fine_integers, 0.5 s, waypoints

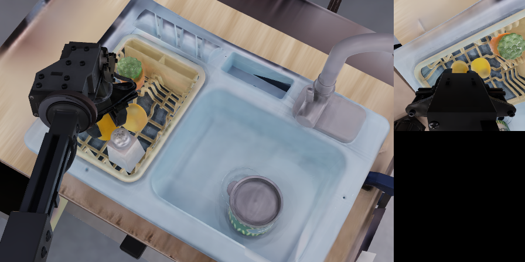R 288 132 88, 0 1 -100, 86 -51 0, 21. Camera 94 -103 740, 34 18 -93, 46 -89 0
28816,13171,8752,-27237,-15533,-96,2122

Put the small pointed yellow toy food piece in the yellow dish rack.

28588,13449,7912,-27119,-15745,104,0
